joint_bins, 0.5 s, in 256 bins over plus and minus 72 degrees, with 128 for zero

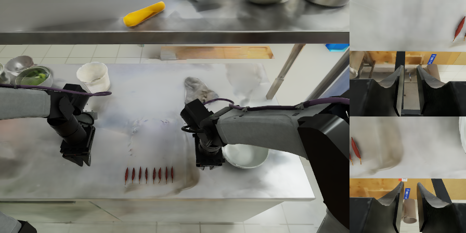R joints 37 111 61 -32 9 33, 260 -108 105, 20 -3 -98, 7 -100 5, 20. L joints -4 103 53 -41 0 -9, 245 277 117, -1 0 -100, 8 -100 0, 20. Camera 23 -28 700, 58 4 -82, 7 -100 -1

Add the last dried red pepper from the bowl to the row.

128 128 128 129 128 128 60 128 128 128 128 128 128 62
